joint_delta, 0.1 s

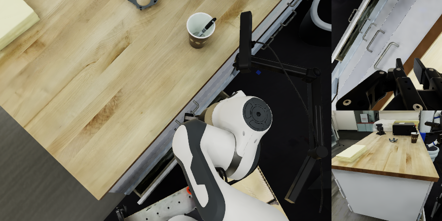R joints -12 -34 -35 -168 -1 144 -9, 291 -186 247, 26 19 -95, 51 80 30, 24. Camera 139 -9 1207, 23 -11 -97, -44 -90 0

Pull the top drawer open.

R559550417487581591472501
